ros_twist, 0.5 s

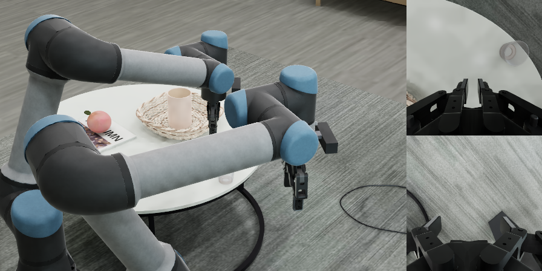R 332 -255 255, 2 -2 -100, -68 -73 0, 85. L 623 221 117, -7 -5 -100, -79 -61 8, 16. Camera -728 -910 1120, 65 57 -50, 66 -76 0

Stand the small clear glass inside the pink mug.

right_twist: {linear: {x: 0.000, y: 0.000, z: 0.000}, angular: {x: 0.00, y: 0.00, z: 0.00}}
right_gripper: {position: 0.085}
left_twist: {linear: {x: -0.019, y: -0.046, z: -0.010}, angular: {x: -0.01, y: 0.00, z: 0.03}}
left_gripper: {position: 0.016}
